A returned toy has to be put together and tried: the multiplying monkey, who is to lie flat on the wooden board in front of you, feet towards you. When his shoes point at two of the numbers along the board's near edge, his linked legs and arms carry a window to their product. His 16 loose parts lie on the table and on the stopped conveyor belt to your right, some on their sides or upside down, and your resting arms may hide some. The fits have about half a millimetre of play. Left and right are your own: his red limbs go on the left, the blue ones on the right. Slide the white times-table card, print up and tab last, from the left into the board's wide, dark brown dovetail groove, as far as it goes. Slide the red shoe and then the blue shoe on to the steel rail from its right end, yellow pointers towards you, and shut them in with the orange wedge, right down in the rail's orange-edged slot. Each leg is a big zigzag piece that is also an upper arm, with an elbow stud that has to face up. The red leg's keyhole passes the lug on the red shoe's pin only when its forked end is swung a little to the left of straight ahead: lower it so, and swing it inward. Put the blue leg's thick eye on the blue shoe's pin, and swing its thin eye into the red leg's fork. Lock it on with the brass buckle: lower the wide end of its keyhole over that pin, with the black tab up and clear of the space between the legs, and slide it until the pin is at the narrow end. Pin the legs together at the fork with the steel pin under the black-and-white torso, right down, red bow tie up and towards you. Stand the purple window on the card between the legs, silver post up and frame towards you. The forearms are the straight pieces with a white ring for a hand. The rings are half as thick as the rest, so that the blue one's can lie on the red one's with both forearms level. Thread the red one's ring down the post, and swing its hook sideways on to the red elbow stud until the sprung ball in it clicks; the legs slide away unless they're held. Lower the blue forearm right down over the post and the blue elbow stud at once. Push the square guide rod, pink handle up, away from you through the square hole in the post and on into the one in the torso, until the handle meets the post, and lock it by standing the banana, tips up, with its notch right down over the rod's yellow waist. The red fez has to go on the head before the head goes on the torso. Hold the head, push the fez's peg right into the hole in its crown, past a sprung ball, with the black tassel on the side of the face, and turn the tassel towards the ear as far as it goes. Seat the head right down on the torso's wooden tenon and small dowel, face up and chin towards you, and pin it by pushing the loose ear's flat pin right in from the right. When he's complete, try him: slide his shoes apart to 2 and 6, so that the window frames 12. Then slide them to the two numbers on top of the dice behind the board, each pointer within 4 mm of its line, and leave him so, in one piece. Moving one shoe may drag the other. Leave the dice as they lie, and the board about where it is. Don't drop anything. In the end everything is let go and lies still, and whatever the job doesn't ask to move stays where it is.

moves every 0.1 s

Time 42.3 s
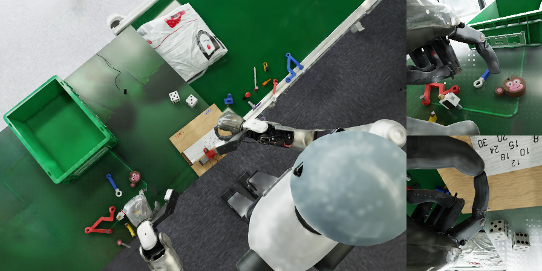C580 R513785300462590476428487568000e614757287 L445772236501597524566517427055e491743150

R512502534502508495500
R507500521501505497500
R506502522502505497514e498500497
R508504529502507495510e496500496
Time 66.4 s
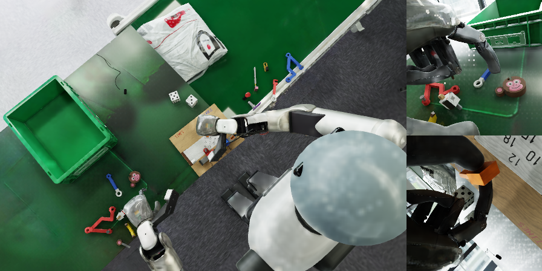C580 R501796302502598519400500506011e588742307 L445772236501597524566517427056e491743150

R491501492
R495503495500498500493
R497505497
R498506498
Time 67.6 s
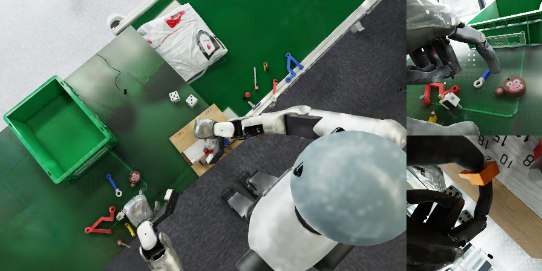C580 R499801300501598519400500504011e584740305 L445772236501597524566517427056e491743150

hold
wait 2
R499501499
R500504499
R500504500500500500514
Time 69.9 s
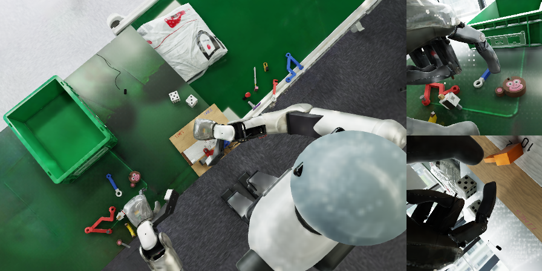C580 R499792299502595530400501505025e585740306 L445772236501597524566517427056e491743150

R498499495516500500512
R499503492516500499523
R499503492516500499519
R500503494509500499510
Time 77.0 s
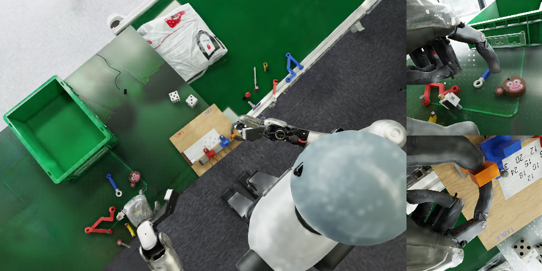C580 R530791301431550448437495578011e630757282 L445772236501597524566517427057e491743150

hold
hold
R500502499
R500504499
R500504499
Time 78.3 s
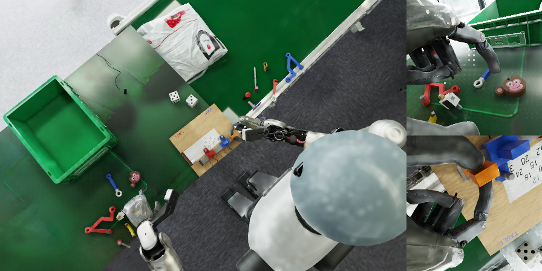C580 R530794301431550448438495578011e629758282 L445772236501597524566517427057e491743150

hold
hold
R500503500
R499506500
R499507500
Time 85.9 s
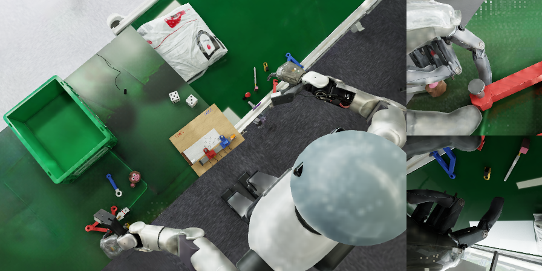C580 R575777352476597502434482573054e663739311 L396805200477595521576504565020e487748196

L499494500
L499496499
hold
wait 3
L501500500500500500511
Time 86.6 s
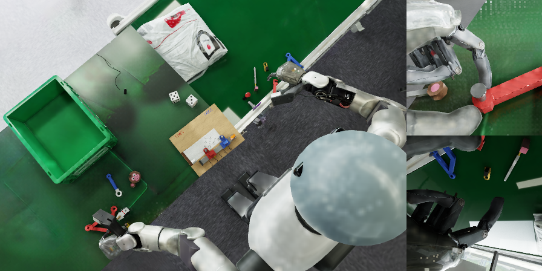C580 R575777352476597502434482573054e663739311 L395804200477595521576504565020e488748196

L500500500500500500511
L500500500500500500506
hold
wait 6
L500501500
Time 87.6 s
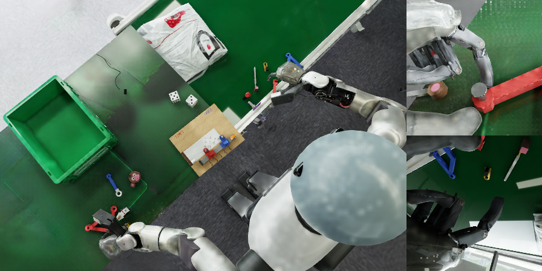C580 R575777352476597502434482573054e663739311 L395804200477595521576504565024e488748196

L499503499
L499504499500500500496
L499503500
L499503500
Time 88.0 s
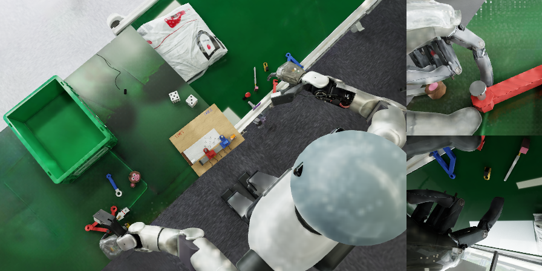C580 R575777352476597502434482573054e663739311 L395805199477595521576504565024e487748196

L498503500
L498501500
hold
hold
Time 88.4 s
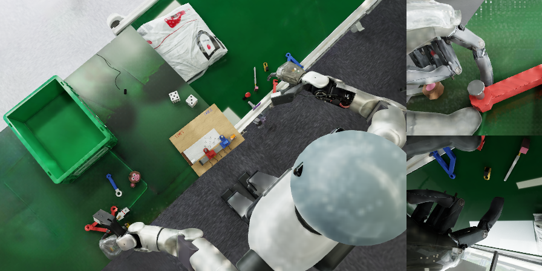C580 R575777352476597502434482573054e663739311 L395806199477595521576504565024e486747196

hold
L500500500500500500477
L500500500500500500477
L500500500500500500486
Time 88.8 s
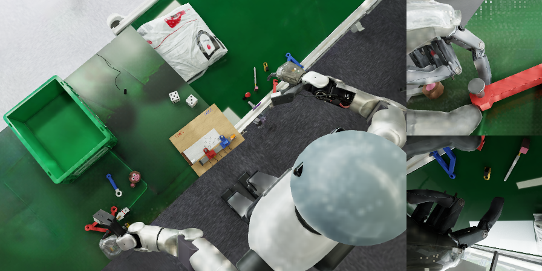C580 R575777352476597502434482573054e663739311 L395806199477595521576504565018e487747196

L500500500500500500486
L500500500500500500486
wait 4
L500492500
L500483500
L501480500
L502480500
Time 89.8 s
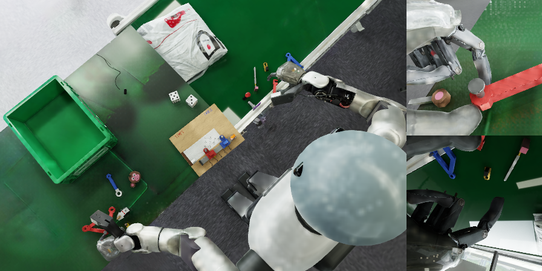C580 R575777352476597502434482573054e663739311 L395799199477595521576504565018e489748197

L501489500
L501497500
hold
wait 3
L513481501499502500490
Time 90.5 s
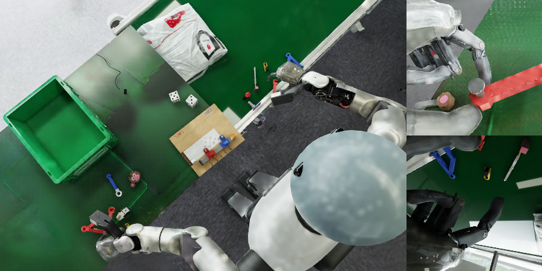C580 R575777352476597502434482573054e663739311 L396795199477595521576504564018e492749197

L525462502499505500490
L535460504500508501490
L540465505500510500490
L540480507500511500490
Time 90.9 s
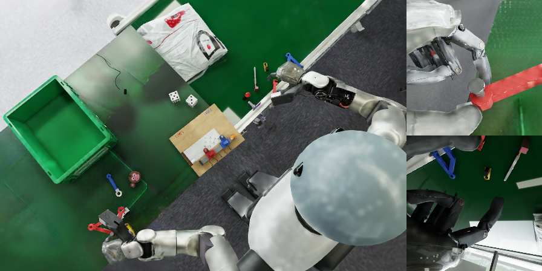C580 R575777352476597502434482573054e663739311 L409780201480595523584504554018e505753197

L537492507500512500490
Re500500500 L523500504499507499490e520504491
Re500500500 L507501500e506502491
Re500500500 Le500502490
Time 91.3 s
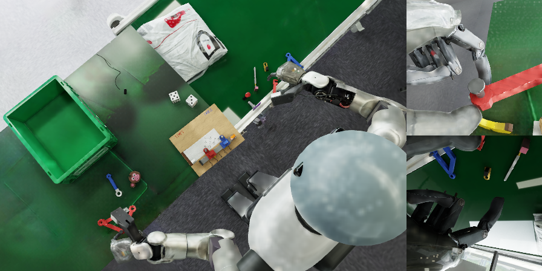C580 R575777352476597502434482573054e663739311 L417779203482595525588504547018e513754193

L513497502500505501490
Re500500500 L514498502500505500490e512502491
Re500500500 L507501500e505501491
Re500500500 Le499501490
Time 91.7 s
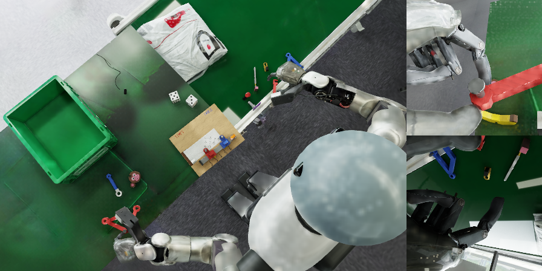C580 R575777352476597502434482573054e663739311 L421779203484595526590504544018e516755189

L513499504499507501490
Re500500500 L514500504499507501490e511501486
Re500500500 L507502501e504501488
L514500505500506500490
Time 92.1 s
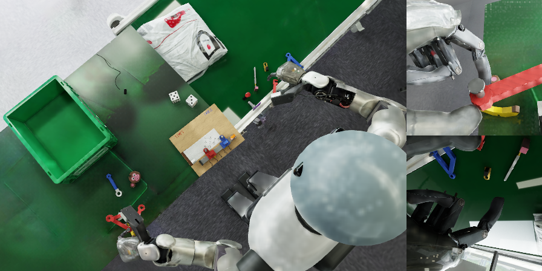C580 R575777352476597502434482573054e663739311 L425778205485595526593505537018e519755184

Re500500500 L514500504500507500490e509500485
L513502503500505499490
Re500500500 L506499501e502500488
L514501508499509500490
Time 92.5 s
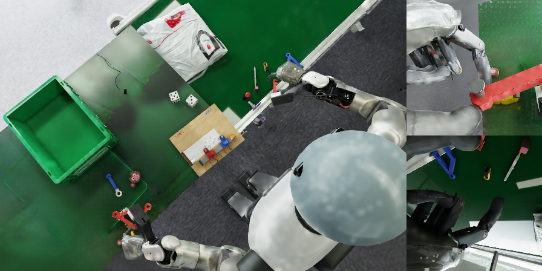C580 R575777352476597502434482573054e663739311 L430779207487595527596504529018e522755179

L524504513499516501490
L521518514499515500490
L512529511499512499490
L508528509499509499490e502499497
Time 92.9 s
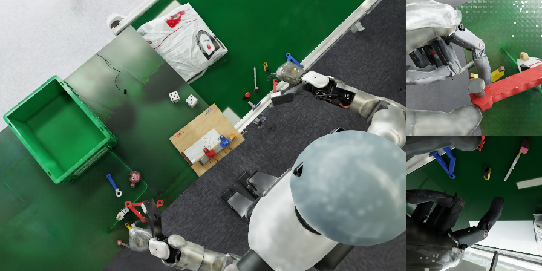C580 R575777352476597502434482573054e663739311 L437786213492596529599505509018e524755173

L503527506499505500490e500500501
L500527506500503500490
L498523505
L498518504500502500490
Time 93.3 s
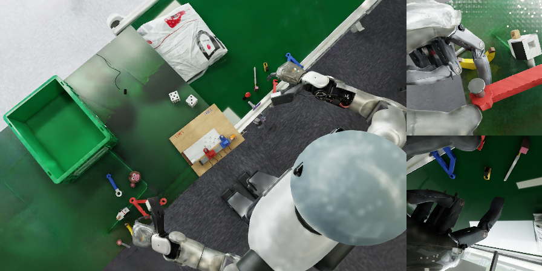C580 R575777352476597502434482573054e663739311 L437796215494596528600505505018e524755173

L498514504
L498509502
L498507502
L499507501e494500494
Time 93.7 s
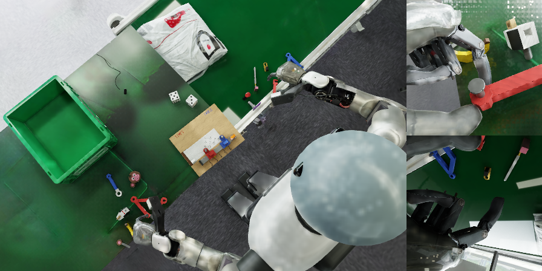C580 R575777352476597502434482573054e663739311 L437800216494596529600505504018e522755173

L499506501e494500493
L499507499
L500507500
L500506501500501500490
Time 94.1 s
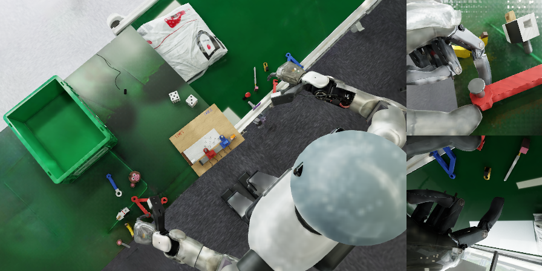C580 R575777352476597502434482573054e663739311 L437803215494596528600505504018e521755172

L499505501
L498503500
hold
hold
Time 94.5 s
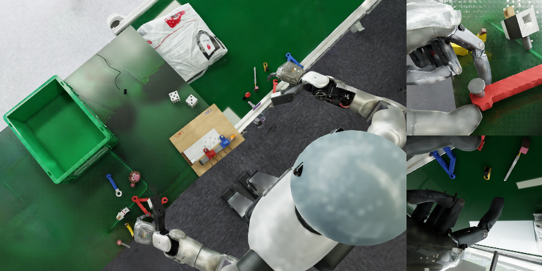C580 R575777352476597502434482573054e663739311 L437804215494596528600505504018e520755172

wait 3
L500502501501500499490
L500504501502500498490
L499503500
L499501499500499500514
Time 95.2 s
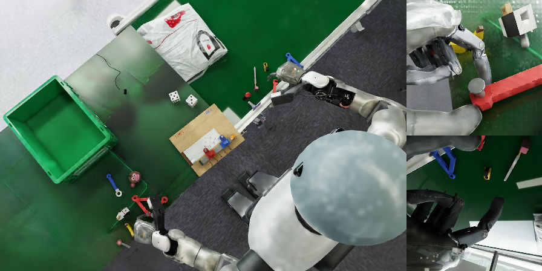C580 R575777352476597502434482573055e663739311 L437805216496595530600504503018e520755172

L500501499500499500507
hold
hold
hold
hold
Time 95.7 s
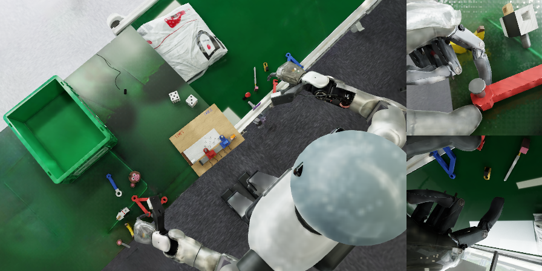C580 R575777352476597502434482573055e663739311 L436805216495595530600504504020e520755172

L500500500500500500515
L500500500500500500515
L500500500500500500509
hold
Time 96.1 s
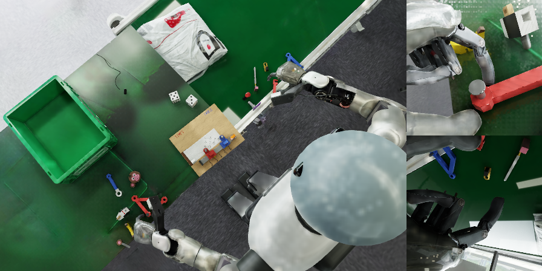C580 R575777352476597502434482573055e663739311 L436805216495595530600504504030e520755172

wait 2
L501486498
L501472496
L501471498498504501500
L504479502496509502500
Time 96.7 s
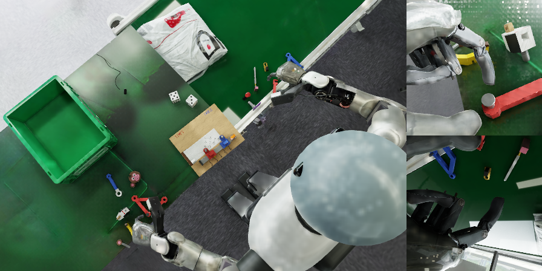C580 R575777352476597502434482573055e663739311 L438797216497596528600503499031e521755170

L506489506494513503500
L507497507492515503500
L507500508492516502505
L507500508492516502505
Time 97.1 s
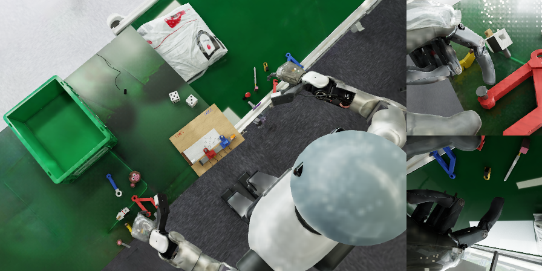C580 R575777352476597502434482573055e663739311 L441796219500598518597504477032e517754164

L507500508492516503507
L507499509492517503506
L507499509492517503507
L506499509493516503506
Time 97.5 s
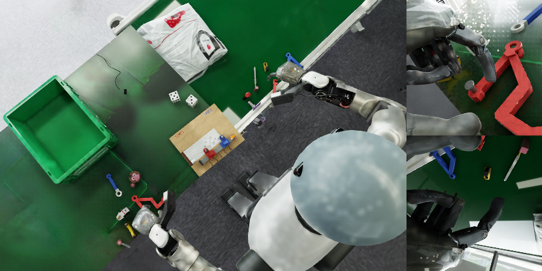C580 R575777352476597502434482573055e663739311 L445796223501600507589502454038e511752160

L502498506496509502500
L501498505497508502508
L503498507496510502508
L503499506495510502505
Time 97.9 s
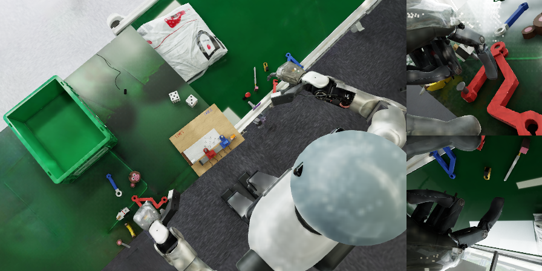C580 R575777352476597502434482573055e663739311 L447797225500600500582500442043e507751158

L500498504498506502500
L500498504498505502509
L502499504497506502509
L502498505497507501505e486495495
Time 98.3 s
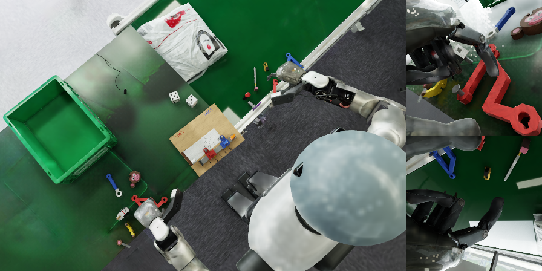C580 R575777352476597502434482573055e663739311 L449797226499600496576499435049e504750157

L501498505497507501500e485495494
L500498504497506502500
L500499502499504502500
L499498501
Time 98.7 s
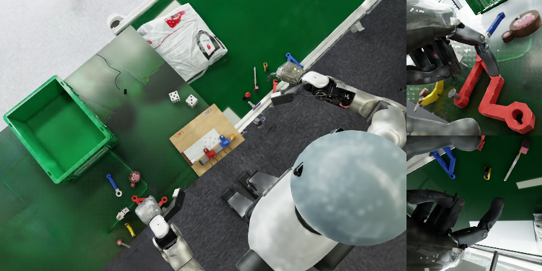C580 R575777352476597502434482573055e663739311 L449797228497600494572498430049e500749156

L498499500
hold
hold
hold
L499504500500500501490
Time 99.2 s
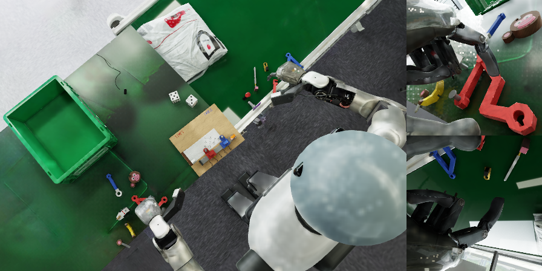C580 R575777352476597502434482573055e663739311 L449797228496600494572498430049e500749156

L499509500500500502490
L500513500500500501487
L500515500500500501490
L499514500
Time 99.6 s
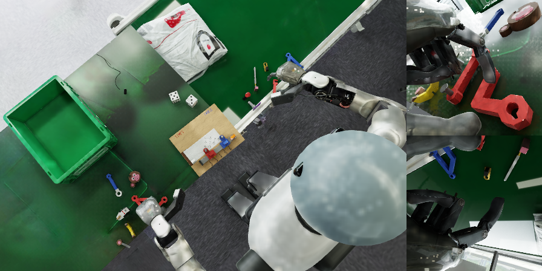C580 R575777352476597502434482573055e663739311 L449802227494600494571500430035e500749157

L500512501e494498499
L500508501e493498498
L498505499
L499503500500500500489
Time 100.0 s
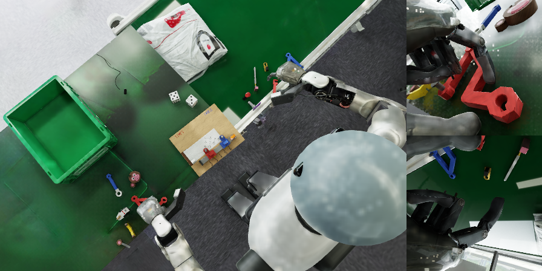C580 R575777352476597502434482573055e663739311 L448805228494600494571500430031e499749157

L500503500500500500489
L500503500500500500485
L500503500500500500490
L500502500500500500486
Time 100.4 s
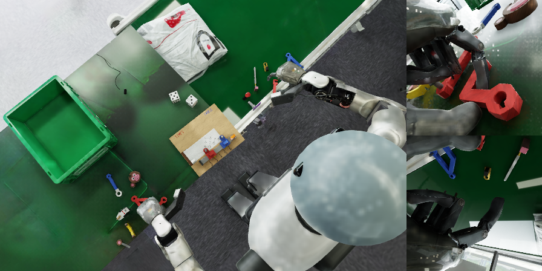C580 R575777352476597502434482573055e663739311 L448806227494600494571500430013e499749157

L500500500500500500489
L501500500500500499491
L501500500500500499491
L500500500500500500491
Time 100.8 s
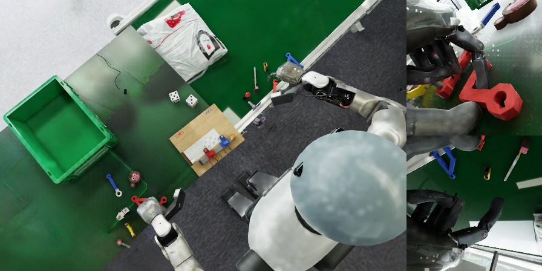C580 R575777352476597502434482573055e663739311 L448806227494600494571500430012e499749157

L500492500
L500483500
L499477500
L499478499
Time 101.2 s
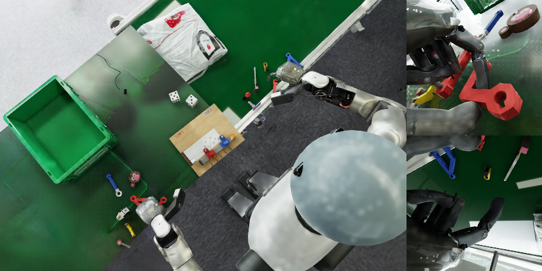C580 R575777352476597502434482573055e663739311 L449800228494600494571500430012e499748155

L499487499
L498495499
L499499500
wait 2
L507481511500503500492
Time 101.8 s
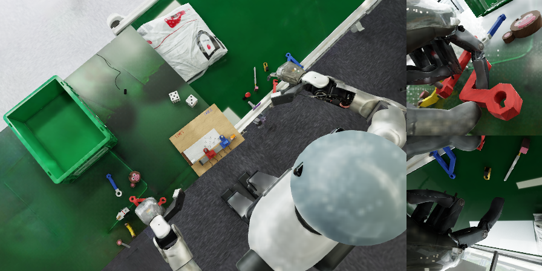C580 R575777352476597502434482573055e663739311 L449796228494600493571499429012e498748155

L516463522500507499492
L519467529502509500492
L519481529502509500492
L521488529501509499492
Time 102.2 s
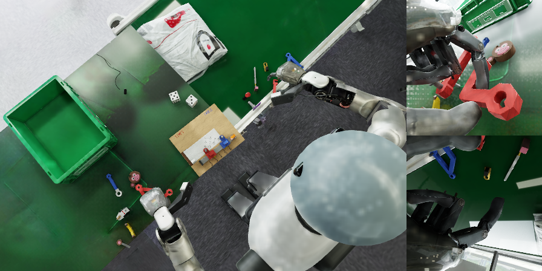C580 R575777352476597502434482573055e663739311 L458786238495600494562498421012e496749159

L520492530501509500492
L521496531501509500492
L522498530501510499492
L513499519501506499492
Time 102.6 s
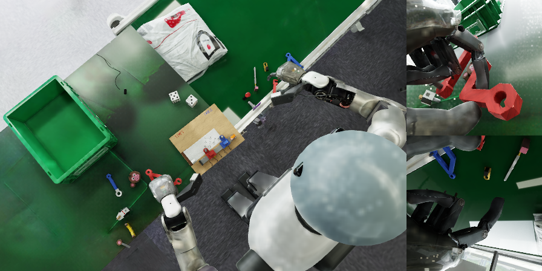C580 R575777352476597502434482573055e663739311 L466785249496600496551499414012e494750166

L512499519501505500492
L518500525500508500492
L523499530501510499492
L512498519501506499492
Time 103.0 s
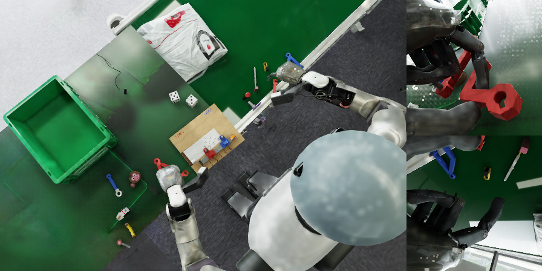C580 R575777352476597502434482573055e663739311 L473785258496600497542499409012e493751173

L513499519501506500492
L518500525500508500492
L523499531501509499492
L513498520501505499492e492498515
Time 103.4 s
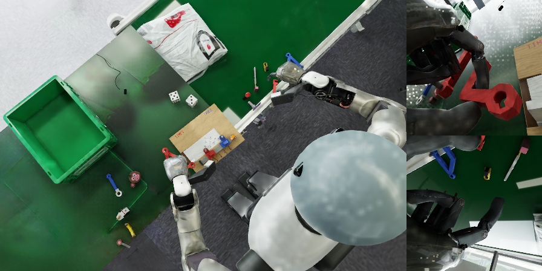C580 R575777352476597502434482573055e663739311 L480785267497600498533499405012e492751180

L513499519501506499492e491497515
L516501524500508500492
L522499530501509500492
L513498520501506500492
